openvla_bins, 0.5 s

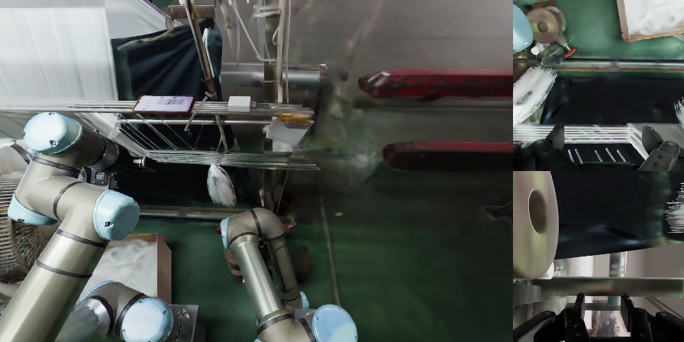R 23 335 1082, -6 -76 64, -3 -64 -77, 43. L -353 -8 719, 2 18 98, -100 -3 2, 88. Camera 1341, -2 -63 -77

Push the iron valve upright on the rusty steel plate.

done
